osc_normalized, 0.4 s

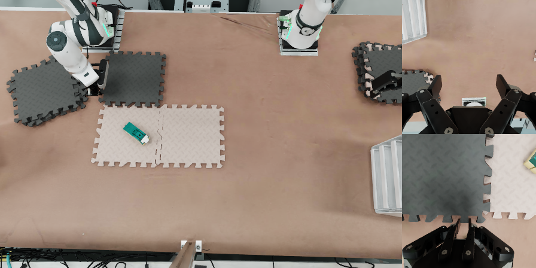R 319 -457 32, -1 0 -100, 100 0 -1, 26. L 549 547 442, -3 -1 -100, -4 -100 1, 88. Camera 872 45 1041, -32 -2 -95, -2 100 -1

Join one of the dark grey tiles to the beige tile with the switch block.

[-0.001, -0.001, -0.009, -0.002, -0.004, -0.004, 0.10, 0.000, 0.000, 0.000, 0.000, 0.000, 0.000, -1.00]
